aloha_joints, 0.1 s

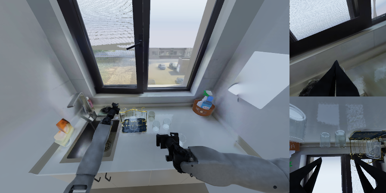R joints -45 -52 80 136 94 7 79, 446 -74 153, 81 9 -58, -8 100 3, 89. L joints 15 20 -3 -79 1 -4 10, 780 332 129, 98 -17 6, -14 -93 -34, 0. Torso joints -310. Base. Camera 152 60 674, 82 0 -58, 0 -100 0
[0.253, 0.345, -0.047, -1.379, 0.013, -0.064, 0.178, 0.00, -0.778, -0.902, 1.396, 2.376, 1.634, 0.127, 1.375, 0.99, -0.310, 0.000, 0.000, 0.000]

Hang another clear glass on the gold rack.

[0.254, 0.347, -0.047, -1.376, 0.014, -0.064, 0.177, 0.44, -0.779, -0.902, 1.396, 2.376, 1.634, 0.127, 1.375, 1.00, -0.310, 0.000, 0.000, 0.000]
